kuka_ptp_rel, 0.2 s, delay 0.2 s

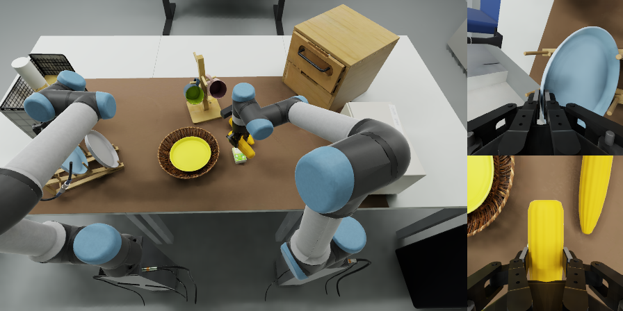R joints -158 -79 112 -123 -90 -13, 423 -77 124, -1 0 -100, 57 -82 0, 39. L joints -185 -96 115 -84 -55 -38, 357 630 243, -29 60 -75, 31 -68 -66, 5. Camera -193 -9 1022, 52 -3 -85, -4 -100 1

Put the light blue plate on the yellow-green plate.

R: GRIP(0.3)
L: PTP_REL {A1 0.45, A2 -0.43, A3 -1.06, A4 1.20, A5 0.18, A6 0.51}
L: GRIP(0.5)
